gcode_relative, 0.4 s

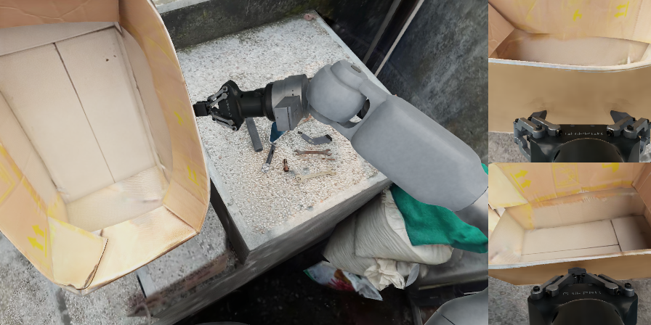R 539 59 587, 20 89 -41, 57 23 79, 0. L 434 403 543, 82 -50 -29, -43 -20 -88, 102. Camera 145 -2 1103, 47 -9 -88, -5 -100 7

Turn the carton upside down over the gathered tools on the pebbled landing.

T1 G91 G1 X-1.3 Y-8.1 Z12.7 A0.5 B-1.5 C-0.3 S0.0
T2 G91 G1 X3.4 Y-6.7 Z19.3 A2.3 B-6.3 C-1.4 S101.6
